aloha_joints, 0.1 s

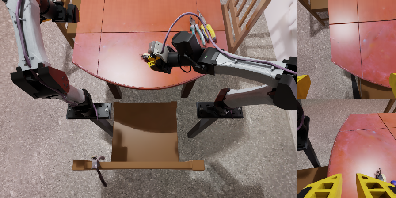R joints 58 64 40 -7 -15 -17, 151 12 188, 22 84 -49, 97 -19 12, 16. L joints 12 78 98 -84 6 12, 279 348 301, 46 -2 -89, -3 -100 0, 94. Camera -259 9 866, 34 2 -94, 0 -100 -2
[0.204, 1.364, 1.719, -1.461, 0.109, 0.211, 1.00, 1.014, 1.116, 0.700, -0.115, -0.263, -0.289, 0.17]

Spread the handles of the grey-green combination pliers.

[0.204, 1.364, 1.719, -1.461, 0.109, 0.211, 1.00, 0.799, 1.175, 0.817, -0.386, -0.183, -0.212, 0.12]
